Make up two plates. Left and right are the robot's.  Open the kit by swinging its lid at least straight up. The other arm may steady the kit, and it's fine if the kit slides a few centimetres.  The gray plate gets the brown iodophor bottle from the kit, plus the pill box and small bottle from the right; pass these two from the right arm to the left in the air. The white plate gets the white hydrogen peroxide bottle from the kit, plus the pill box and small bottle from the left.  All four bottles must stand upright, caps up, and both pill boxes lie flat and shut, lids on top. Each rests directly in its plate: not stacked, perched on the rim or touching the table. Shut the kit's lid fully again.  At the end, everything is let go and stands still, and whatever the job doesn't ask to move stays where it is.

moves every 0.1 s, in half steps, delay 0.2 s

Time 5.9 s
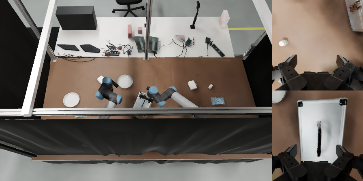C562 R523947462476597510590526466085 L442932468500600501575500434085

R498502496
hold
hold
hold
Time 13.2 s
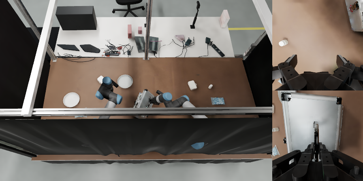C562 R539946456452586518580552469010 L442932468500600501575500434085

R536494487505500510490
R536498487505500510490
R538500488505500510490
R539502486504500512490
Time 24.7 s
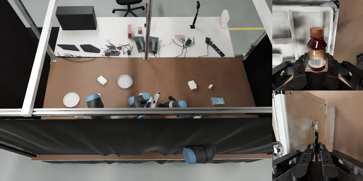C562 R559951449435572525568569474010 L507970447472596493465483408038

L486342545489486484490
L477350568484478473490
L471356585479472469490
L474380580481474470490
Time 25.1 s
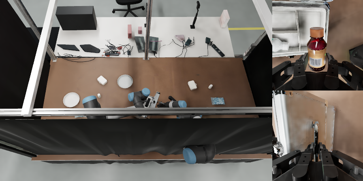C562 R559951449435572525568569474010 L506952450476596489467481407038

L476402572484478473490
L485434552488484481490
L491460534493490489490
L496478518495496492490
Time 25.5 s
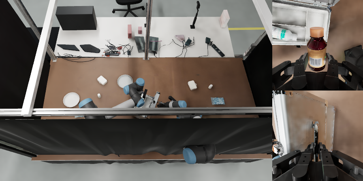C562 R559951449435572525568569474010 L503938459489597480474477406038

L498488511
L500494507
L501496506
L502498504
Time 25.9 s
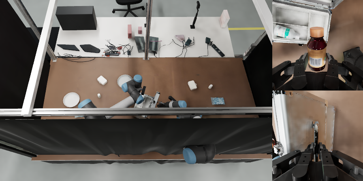C562 R559951449435572525568569474010 L502935461492597478476476406038

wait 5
L504502505
L512508515499496494490
L525520527497492489490
L540534546494486482490
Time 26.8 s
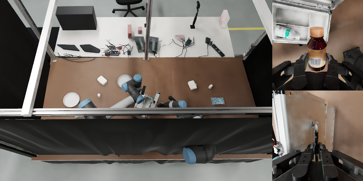C562 R559951449435572525568569474010 L502935461493597477475476406038

L553550566492480474490
L563564588489476468490
L570578611489472460490
L568588634489470453490
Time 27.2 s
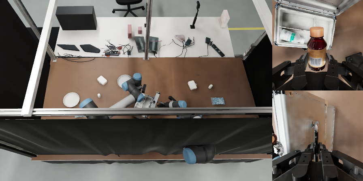C562 R559951449435572525568569474010 L508939467503597475479476405038

L563598654490468447490
L548604670492466441490
L529610685495466436490
L505612694499464433490
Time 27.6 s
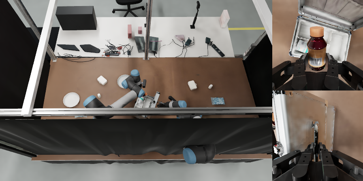C562 R559951449435572525568569474010 L516950484525593472487475404038

L480612697503466431490
L452610692505466430490
L425606682510468431490
L403602666513470433490
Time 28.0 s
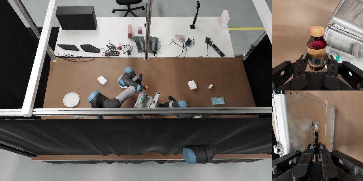C562 R559951449435572525568569474010 L518963508554581478494477403038

L382596646518472436490
L366590622522474438490
L357584598523476444490
L353576574524480449490
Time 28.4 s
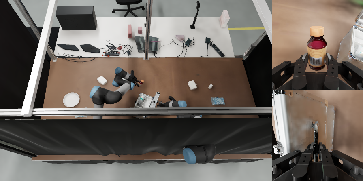C562 R559951449435572525568569474010 L506974528577564490501484401038

L358568551524482454490
L368560531524486461490
L385550516520488468490
L407540506517490476490
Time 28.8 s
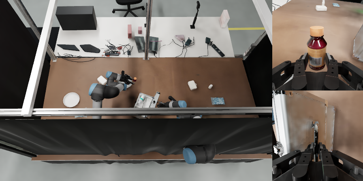C562 R559951449435572525568569474010 L489983538589546503507493400038

L432530500512492481490
L457520497507496488490
L474512496504498493490
L489508495
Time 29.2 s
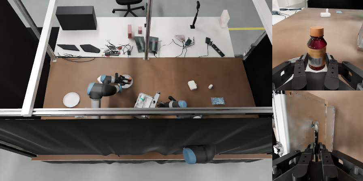C562 R559951449435572525568569474010 L478987539593536510511499401038

L493506496
L498504496
L500504496
L500504496
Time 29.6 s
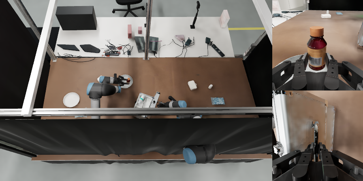C562 R559951449435572525568569474010 L477988539593535510511500401038

L500504496
L500504496
L500504496
L500504496
L500502496
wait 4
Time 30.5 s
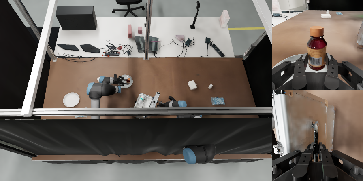C562 R559951449435572525568569474010 L477988538593535510511500401038

hold
L499506502
L499514502
L499526502
L499536502
L499542502
L499536502
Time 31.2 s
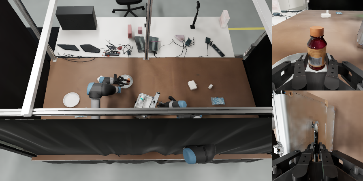C562 R559951449435572524568569474010 L477990538593535510511500401038

L499532502
L499528502
L498520503500500500521
L500514504500500500521
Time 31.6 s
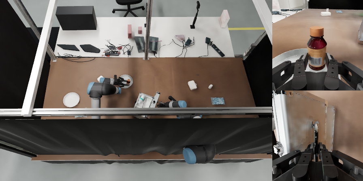C562 R559951449435572524568569474010 L477995538593535510511500401038

L500508504500500500521
L500504504500500500521
L499502502500500500519
hold
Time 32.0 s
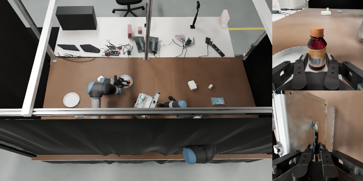C562 R559951449435572524568569474010 L477996538593535510511499401055

hold
hold
hold
hold
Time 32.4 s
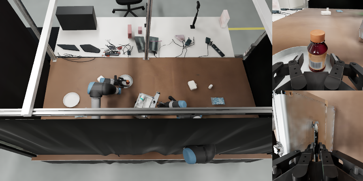C562 R559951449435572524568569474010 L477996538593535510511499401058

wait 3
L490472501
L479444499
L480402497
L483368497
L504352479493498507500
L521348461486496515500
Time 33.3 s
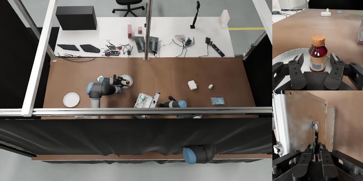C562 R559951449435572524568569474010 L475989538593535510511499401058

L541352441475494525500
L557356422468492532500
L563362412465492535500
L568366405462492538500
